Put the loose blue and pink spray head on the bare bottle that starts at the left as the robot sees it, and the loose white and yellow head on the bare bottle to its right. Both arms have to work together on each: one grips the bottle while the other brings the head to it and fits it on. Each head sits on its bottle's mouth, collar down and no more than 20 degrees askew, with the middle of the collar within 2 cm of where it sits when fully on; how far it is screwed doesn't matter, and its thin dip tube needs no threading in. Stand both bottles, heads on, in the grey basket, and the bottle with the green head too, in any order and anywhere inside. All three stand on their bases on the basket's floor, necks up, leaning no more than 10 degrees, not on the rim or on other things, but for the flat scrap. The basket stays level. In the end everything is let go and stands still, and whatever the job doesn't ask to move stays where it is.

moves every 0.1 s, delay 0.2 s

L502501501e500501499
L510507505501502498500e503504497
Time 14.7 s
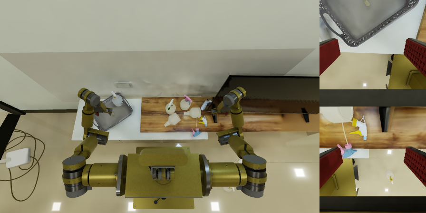C567 R606790353499600500600501499085e619760308 L393788358501600502600499503085e382759313

L517512509502504496500e505507495
L524517512503505495500e507510492
L531522516504507494500e509512490
L538525518505509493500e510514488
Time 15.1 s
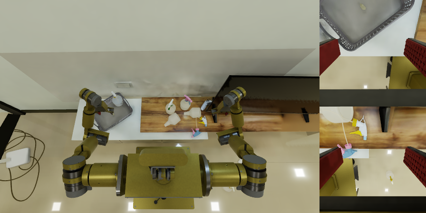C567 R606790353499600500600501499084e619760308 L397791362503600504600497499085e382761312

L543527519507510492500e511516485
L548529520508511491500e512517483
L552530519508511491500e513517482
L557531519509512491500e515517480
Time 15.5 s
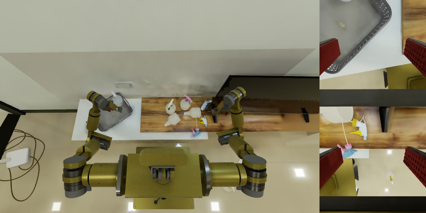C567 R606790353499600500600501499084e619760308 L413801371515598513598487483085e386766307

L559529517510512491500e516517478
L561526515512512490500e516517476
L562524513513512490500e516517474
L564521510513511490500e516516474
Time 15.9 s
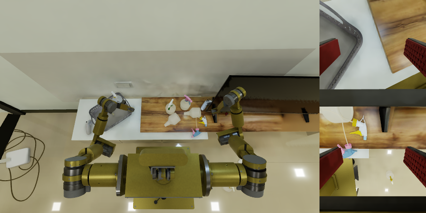C567 R606790353499600500600501499084e619760308 L438813380531592524590480461085e391773299

L564517507513510491500e517514474
L561513505514509491500e517513473
L560507503515508491500e516512471
L556503500515507491500e516510472
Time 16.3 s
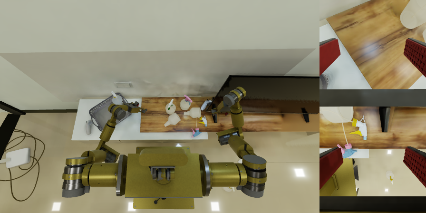C567 R606790353499600500600501499084e619760308 L465820385548580536578479441085e398779288

L553500497515507491500e516509472
L547497496514505493500e515507474
L542494495513504493500e514505476
L538492493512503493500e513504477
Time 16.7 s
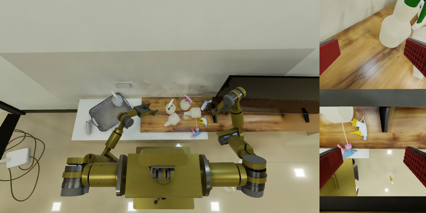C567 R606790353499600500600501499084e619760308 L488820386562562547568487428085e403783277

L533490494511502494500e512503479
L528490493510501495500e511502482
L522490494509500495500e509502483
L517492494506500496500e508501487
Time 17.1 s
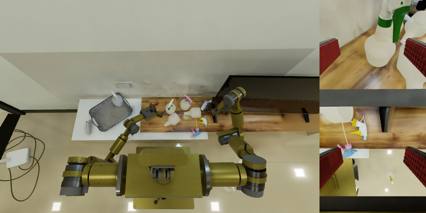C567 R606790353499600500600501499084e619760308 L503816384570547554563496423085e408785268

L511494496504500497500e507500491
L506497498e505500494
L502499500e503500497
hold
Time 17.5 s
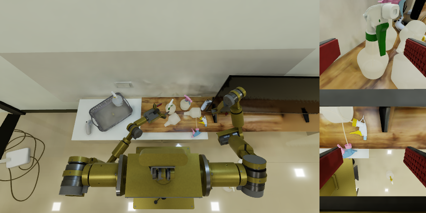C567 R606790353499600500600501499084e619760308 L510813381572538558562501422085e410786263

hold
hold
hold
hold
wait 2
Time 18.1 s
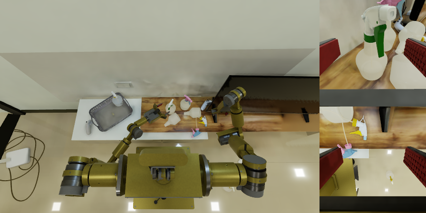C567 R606790353499600500600501499084e619760308 L511812381572538558562501422085e411785263

L503502502502497498468
L507504504504494496468
L508506503504494496475
L508506504504494495495e510499490
L508506504504494495507e510498493
L508506504504494496500
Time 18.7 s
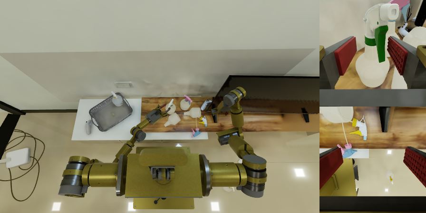C567 R606790353499600500600501499084e619760308 L513814384569530566569501427048e417785258

L509505505503495497500
L508505506502497498500
L507504507
L507503507500499499500
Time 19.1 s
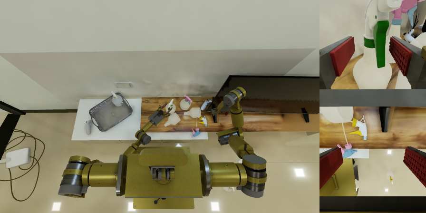C567 R606790353499600500600501499084e619760308 L517816386565522572574500433051e423783255

L507502508
L507501508
L506501508
L506501508
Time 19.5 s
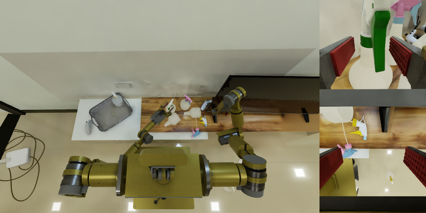C567 R606790353499600500600501499084e619760308 L519818388565521573575500434051e426782257

L505501507
L504501505
L502500502501499501460
L501499501501499501460
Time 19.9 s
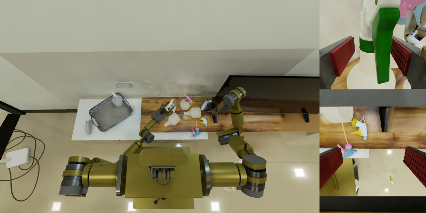C567 R606790353499600500600501499084e619760308 L522819391565521573574499433051e426782262

L500500500500499500460
L500500500500499500470
L500501500500499501470
L500500500500499501471
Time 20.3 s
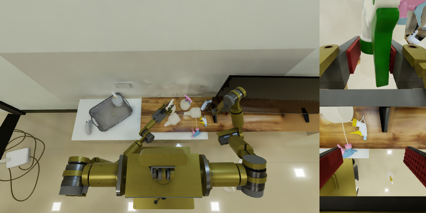C567 R606790353499600500600501499084e619760308 L522818392565520573574500433031e426782263

L501495500
L501490500
L500489500
L500489500
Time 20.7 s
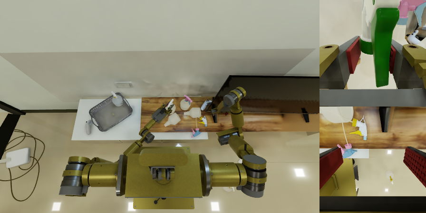C567 R606790353499600500600501499084e619760308 L522817392565521573575500433030e426782263

L500489500
L500489500
L500489500
L500489500
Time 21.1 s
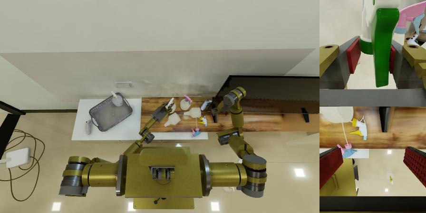C567 R606790353499600500600501499084e619760308 L522812392565521573575501434030e426782262

L500489500
L500489500
L500489500
L500489500
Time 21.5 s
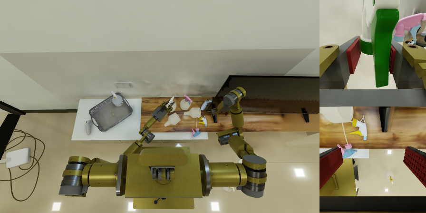C567 R606790353499600500600501499084e619760308 L522807392565520574575501434030e426782262

L500494500
Le495502503
Le495502503
hold
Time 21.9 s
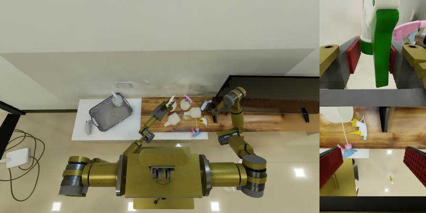C567 R606790353499600500600501499084e619760308 L522803392564520574575500434030e426782262

hold
hold
hold
hold
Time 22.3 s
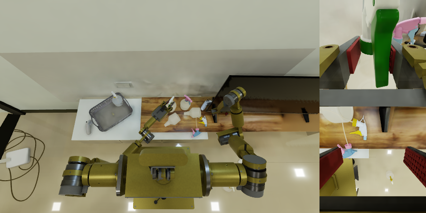C567 R606790353499600500600501499084e619760308 L522805392564521573575501434030e425783262

L494500500500498499490e500500496
L478498502499495499490e498502488
L456498503498491500490e494503478
L435497502498486498490e491503469
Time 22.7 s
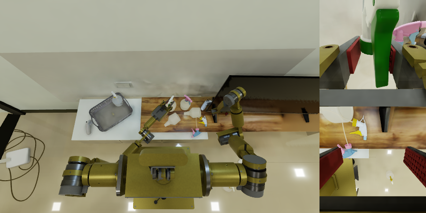C567 R606790353499600500600501499084e619760308 L520803392563520575577500436030e424783260

L418496500498483499490e489502461
L405494495499481501490e489500457
L397491490499479500490e488497455
L395489484500479501490e488494456
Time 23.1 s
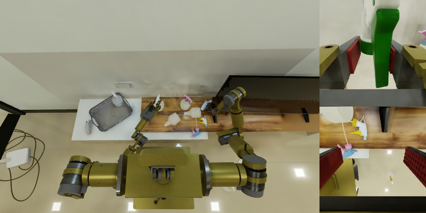C567 R606790353499600500600501499084e619760308 L490800394545521587589497454030e421784247

L401483480501481502490e489492458
L414483479501483503490e490492465
L436485481501487502490e492493474
L464492487500493502490e496495484
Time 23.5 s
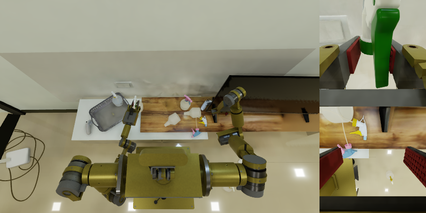C567 R606790353499600500600501499084e619760308 L446793388517521596599498483030e416782230

L486496495e499498494
L498499499
hold
hold
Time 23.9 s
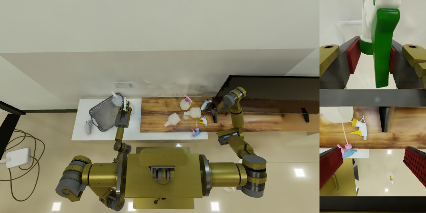C567 R606790353499600500600501499084e619760308 L432790385507520598600500493030e414780223

hold
L496503500e497500499
L485511501e489501499
L470520501e478502499
L455525501e468502499
L441526502500500502490e461501500
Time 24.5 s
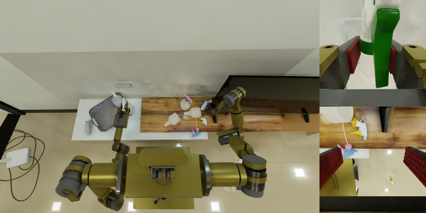C567 R606790353499600500600501499084e619760308 L429792384506521598600500493030e412780223

L429523502e458500502
L418517502499498502490e457497503
L417508502499497501490e459496504
L422498502500497500490e463494505
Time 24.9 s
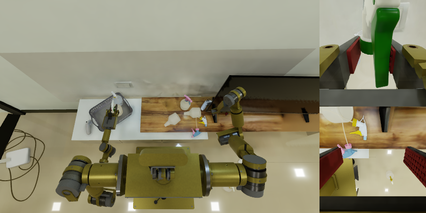C567 R606790353499600500600501499084e619760308 L400804386506521598600500494030e394780223

L428492501501498502490e469494504
L447490500501498500490e477495503
L467492500e486496502
L488496500e494499501
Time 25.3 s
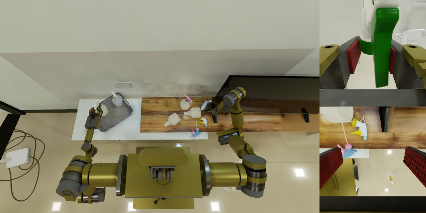C567 R606790353499600500600501499084e619760308 L369803387503521598600500498030e380778225

L497500500
hold
hold
hold
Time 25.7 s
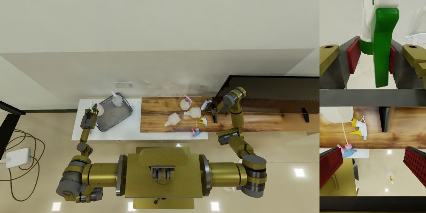C567 R606790353499600500600501499084e619760308 L363801387502520598600499498030e377777226

L500504500
L500509500
L499510500
L499509500
L500510500
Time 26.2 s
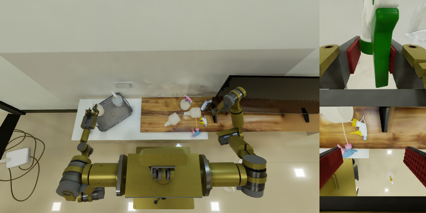C567 R606790353499600500600501499084e619760308 L363803387502520598600500498030e380778227

L500510500
L499510500
L499510500
L500510500
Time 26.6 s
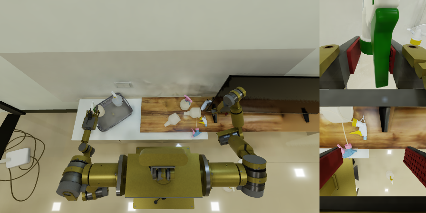C567 R606790353499600500600501499084e619760308 L363808387502520598600500498030e385780229

L500510500
L500510500
L500510500
L500510501
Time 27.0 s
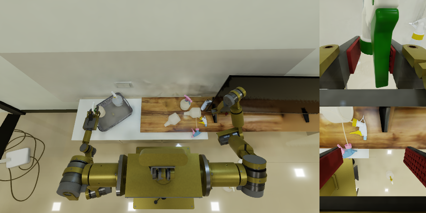C567 R606790353499600500600501499084e619760308 L363812387502520598600500498030e389781231

L500509501
L499510500
L499510500
L500511500
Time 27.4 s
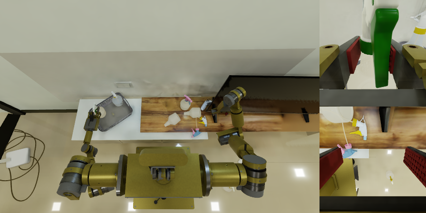C567 R606790353499600500600501499084e619760308 L363816387502520598600500498030e393782233

L500510500
L500507500
L500504500
L500503500
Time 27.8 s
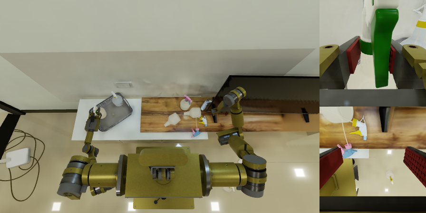C567 R606790353499600500600501499084e619760308 L363821387502520598600500498030e395783235

L500503500
L500504500
L500504500
L500502500500500500526
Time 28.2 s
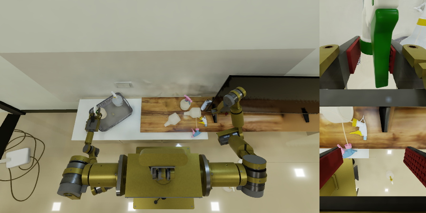C567 R606790353499600500600501499084e619760308 L363822387502520598600500498030e396783236

L500500500500500500526
L500500500500500500524
L500500500500500500509
hold
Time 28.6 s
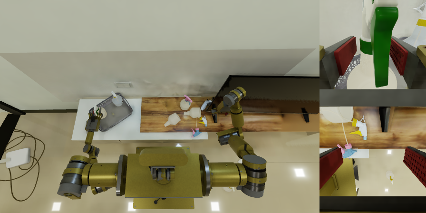C567 R606790353499600500600501499084e619760308 L363822388502519598600500498046e397783237

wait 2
L500499496
L500498491
L500499489
L500498489
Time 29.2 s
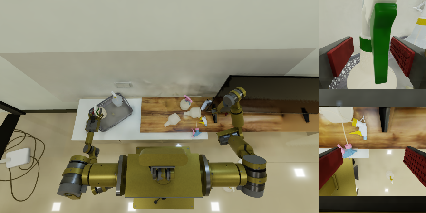C567 R606790353499600500600501499084e619760308 L363822386502520598600500498054e397783236

L500498489e497496486
L500498489e496496486
L502498489
L500498489
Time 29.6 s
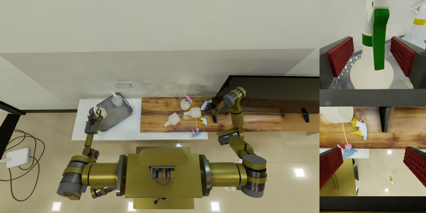C567 R606790353499600500600501499084e619760308 L363821382502520598600500498054e397782231

L500499489
L500498489
L500498489
L500498489
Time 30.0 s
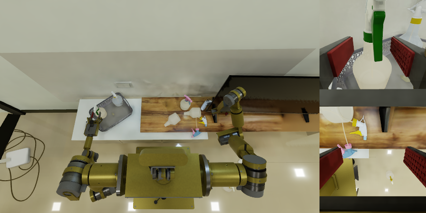C567 R606790353499600500600501499084e619760308 L363820377502520598600500498054e397780227

L500498489
L500498489
L500498489
L500498489
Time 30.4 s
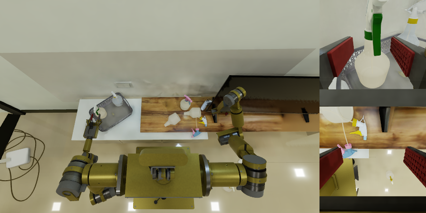C567 R606790353499600500600501499084e619760308 L363819372502520598600501498054e398779223

L500498489e497495488
L500497489e496494487
L502496490
L500494491
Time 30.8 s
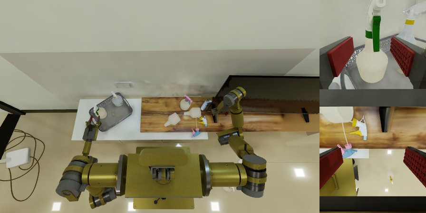C567 R606790353499600500600501499084e619760308 L363818368502520598600500498054e398777219

L500493492
L500492493
L500492494
L500492494
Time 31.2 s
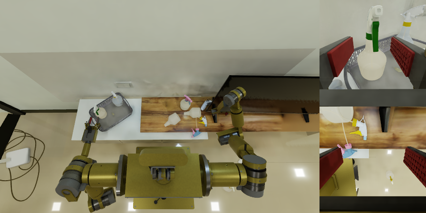C567 R606790353499600500600501499084e619760308 L363815364502520598600500498054e398775214

L500491494
L500491494
L500491494
L500491494
